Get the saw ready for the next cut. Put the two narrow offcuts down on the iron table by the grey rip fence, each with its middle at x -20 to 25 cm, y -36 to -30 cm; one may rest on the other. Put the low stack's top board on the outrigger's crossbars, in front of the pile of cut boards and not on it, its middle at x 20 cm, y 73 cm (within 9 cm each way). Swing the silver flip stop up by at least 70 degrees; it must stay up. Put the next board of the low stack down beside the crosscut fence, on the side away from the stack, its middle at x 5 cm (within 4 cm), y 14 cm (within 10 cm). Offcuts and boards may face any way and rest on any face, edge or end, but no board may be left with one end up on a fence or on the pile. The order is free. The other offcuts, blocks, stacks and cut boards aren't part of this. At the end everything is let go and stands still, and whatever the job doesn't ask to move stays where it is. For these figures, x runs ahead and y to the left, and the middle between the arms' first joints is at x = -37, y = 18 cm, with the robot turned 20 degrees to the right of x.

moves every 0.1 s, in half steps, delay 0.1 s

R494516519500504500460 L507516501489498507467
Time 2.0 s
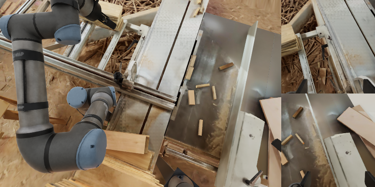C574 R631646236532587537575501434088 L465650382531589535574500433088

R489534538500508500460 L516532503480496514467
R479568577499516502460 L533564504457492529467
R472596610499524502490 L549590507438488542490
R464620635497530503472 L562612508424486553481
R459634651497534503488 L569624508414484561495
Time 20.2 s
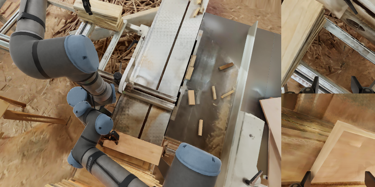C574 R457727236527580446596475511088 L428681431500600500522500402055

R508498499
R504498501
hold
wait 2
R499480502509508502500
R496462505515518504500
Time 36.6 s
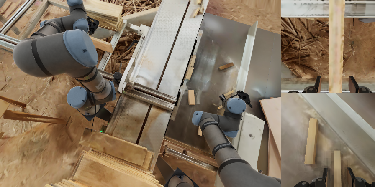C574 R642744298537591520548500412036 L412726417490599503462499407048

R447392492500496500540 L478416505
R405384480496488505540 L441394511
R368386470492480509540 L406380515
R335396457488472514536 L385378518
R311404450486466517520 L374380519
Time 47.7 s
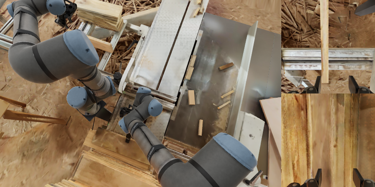C574 R480734241468548418517588544055 L389698421490599503462499407048

R489494470
R493478481
R495458488
R496444489
R498436493
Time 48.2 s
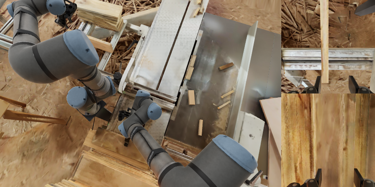C574 R478732237468547418517588543055 L389698421490599503462499407048

R500434500
R499448502
R500464503
R500478503500500500460
R500488503500500500460
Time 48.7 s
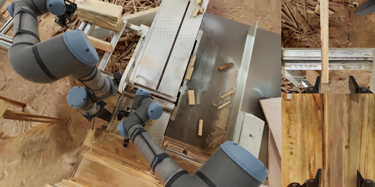C574 R478724237468546417517589543055 L389698421490599503462499407048

R500492503500500500460
R500496503
R499496502500500500461
R499498502502500501477
R499498502502500501479
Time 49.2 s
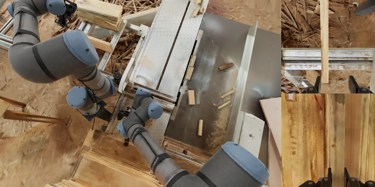C574 R478724237468546417517589543021 L389698421490599503462499407048

R500498500502500501479
R508482509500500500479
R517468517
R537438534501500498490
R551412551504500498490
R581400574519500493490
R608396592534500487490
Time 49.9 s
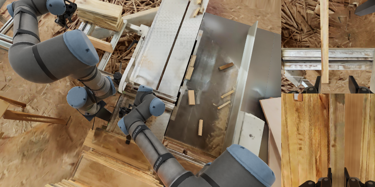C574 R483716242468548418518588544021 L389698421490599503462499407048

R634400608551500480490
R652404621563502475490
R664406628571502471490
R672408635576502470490
R669412643577502471490
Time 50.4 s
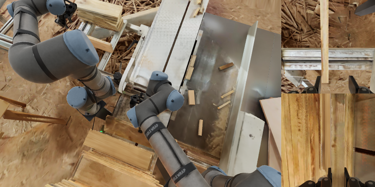C574 R504702259475572436527569567021 L389698421490599503462499407048

R664414650576502470490
R651426665570502473490
R638434677566502475490
R621448694559502477490
R609456705555502478490
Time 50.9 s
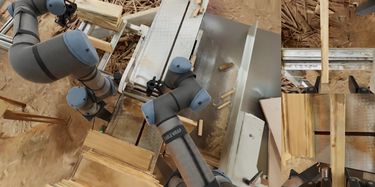C574 R527691283487594467535535587021 L389698421490599503462499407048

R600468713552500479490
R595474716551500480490
R580506696544500482490
R569536676537500484490
R547592634527500489490
